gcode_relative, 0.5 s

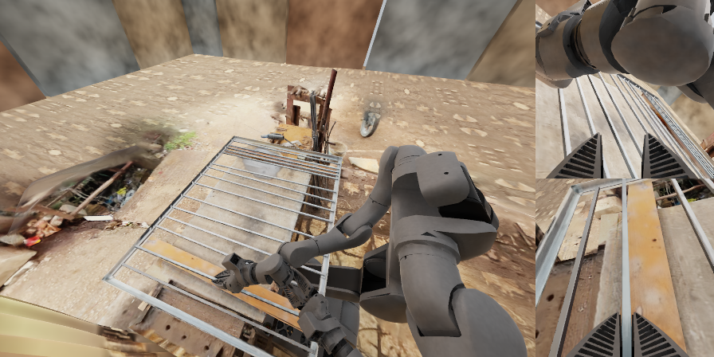R 521 244 54, 72 19 -67, 7 -98 -21, 11. L 253 142 163, 81 -55 -17, -33 -69 64, 43. Camera 213 403 901, 30 -66 -69, -91 -41 0

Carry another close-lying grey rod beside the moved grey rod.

T1 G91 G1 X2.7 Y0.9 Z-0.2 A0.1 B0.2 C-0.3 S0.0
T2 G91 G1 X0.0 Y0.0 Z0.0 A0.0 B0.0 C0.0 S43.9
